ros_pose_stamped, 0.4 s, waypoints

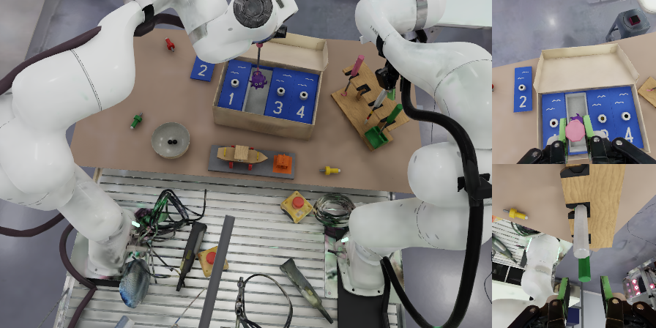R 364 -416 262, -42 -25 -87, 54 -84 -2, 41. L 444 -22 369, 56 -4 -83, -10 -99 -2, 19. Camera -248 -25 1162, 37 1 -93, 8 -100 1
right_pose: {position: {x: 0.3635, y: -0.4158, z: 0.2617}, orientation: {x: 0.927, y: 0.277, z: -0.246, w: 0.062}}
right_gripper: {position: 0.0409}
left_pose: {position: {x: 0.4437, y: -0.0222, z: 0.3694}, orientation: {x: 0.955, y: -0.051, z: 0.292, w: 0.005}}
left_gripper: {position: 0.0188}

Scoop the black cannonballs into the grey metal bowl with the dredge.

right_pose: {position: {x: 0.3635, y: -0.4156, z: 0.2617}, orientation: {x: 0.927, y: 0.277, z: -0.246, w: 0.062}}
right_gripper: {position: 0.0402}
left_pose: {position: {x: 0.4446, y: -0.0276, z: 0.3692}, orientation: {x: 0.954, y: -0.050, z: 0.296, w: 0.003}}
left_gripper: {position: 0.0003}
